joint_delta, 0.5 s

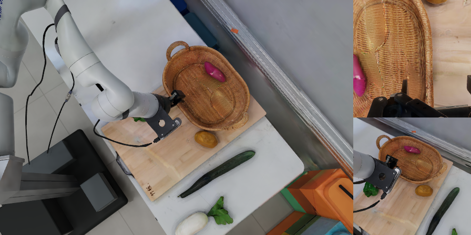R joints -120 -87 -34 -94 118 67 191, 565 -48 124, 42 14 -90, -78 -46 -43, 81. Camera 531 -313 1102, 4 23 -97, 99 -16 0

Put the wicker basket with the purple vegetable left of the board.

R502504499493495500499496
